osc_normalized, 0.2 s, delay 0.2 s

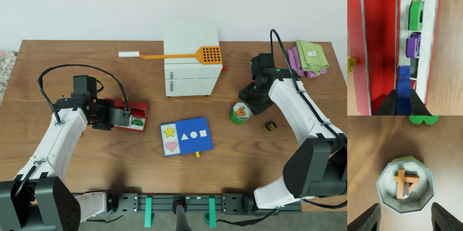R 358 -267 122, 13 -14 -98, -82 -58 -2, 45. L 309 245 116, 26 -18 -95, -95 12 -29, 12. Camera 67 33 794, 34 -1 -94, 0 -100 1

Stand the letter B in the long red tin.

[-0.003, 0.002, -0.004, -0.005, 0.013, 0.004, 0.01, -0.004, -0.001, 0.004, -0.007, 0.010, -0.001, 0.89]
